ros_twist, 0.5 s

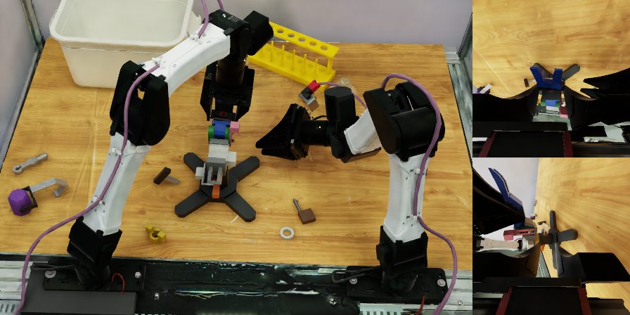R 307 -40 87, 30 91 -29, 23 -37 -90, 29. L 345 56 146, 23 11 -97, -7 -99 -13, 54. Camera -668 0 1199, 64 2 -77, 3 -100 0

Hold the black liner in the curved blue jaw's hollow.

right_twist: {linear: {x: 0.000, y: 0.000, z: 0.001}, angular: {x: 0.00, y: 0.00, z: 0.00}}
right_gripper: {position: 0.029}
left_twist: {linear: {x: 0.002, y: 0.001, z: -0.003}, angular: {x: -0.10, y: -0.01, z: 0.02}}
left_gripper: {position: 0.013}
